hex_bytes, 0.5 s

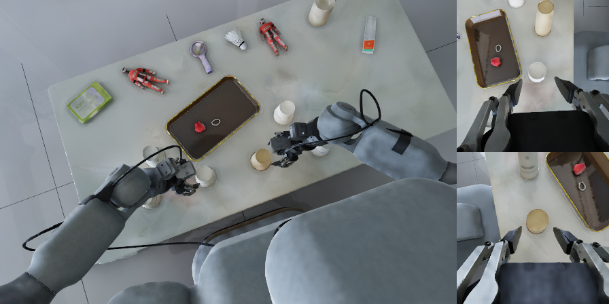R 139 1046 207, -42 91 -6, -15 0 99, 66. L -109 1015 134, 37 91 20, 47 0 -88, 65. Camera 1156, 0 98 20, 100 0 0

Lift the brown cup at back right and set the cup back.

807803A017FF7F37FC6F8800800800800800800590
